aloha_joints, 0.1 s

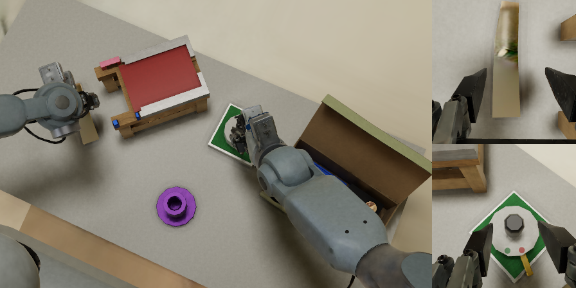R joints 0 45 -80 91 75 -17 10, 486 -94 152, 40 41 -82, 71 -70 -1, 48. L joints 43 -42 30 -95 -116 -7 -66, 383 294 85, 23 20 -95, 70 -71 2, 59. Camera 140 -180 1380, 22 10 -97, 41 -91 0
[0.752, -0.725, 0.529, -1.655, -2.028, -0.115, -1.159, 0.59, 0.002, 0.787, -1.388, 1.582, 1.305, -0.292, 0.169, 0.48]

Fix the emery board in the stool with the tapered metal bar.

[0.754, -0.721, 0.531, -1.651, -2.032, -0.111, -1.162, 0.60, 0.002, 0.787, -1.388, 1.582, 1.305, -0.292, 0.169, 0.49]
